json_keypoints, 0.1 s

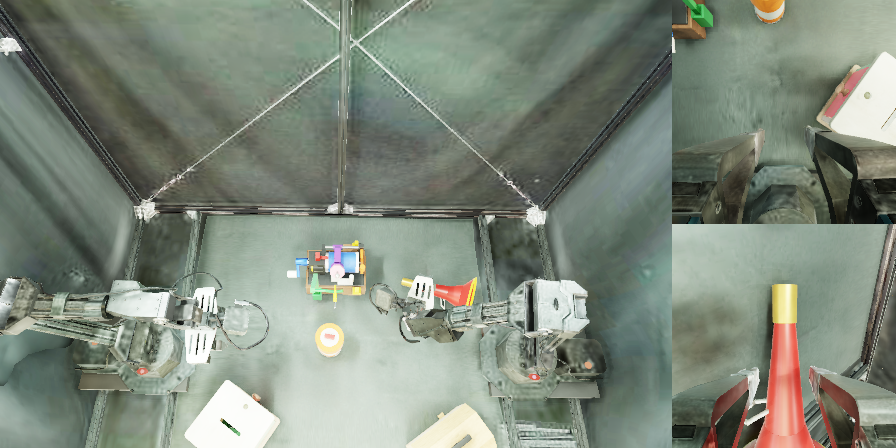R 174 -232 48, 62 -25 -74, 75 -10 66, 40. L 1 254 237, 0 -30 -95, -100 -1 0, 32. Camera -229 12 1245, 45 0 -89, 2 -100 1
{"right": {"points": [99.6, -202.2, 137.0, 151.1, -229.6, 27.9, 196.4, -235.3, 67.5]}, "left": {"points": [1.0, 290.1, 351.8, -24.7, 254.1, 237.3, 27.3, 254.8, 237.2]}}

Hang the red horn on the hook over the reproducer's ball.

{"right": {"points": [103.3, -203.2, 135.8, 154.4, -230.7, 26.4, 200.1, -237.0, 66.4]}, "left": {"points": [1.2, 290.2, 351.7, -24.5, 254.2, 237.1, 27.2, 254.9, 237.0]}}
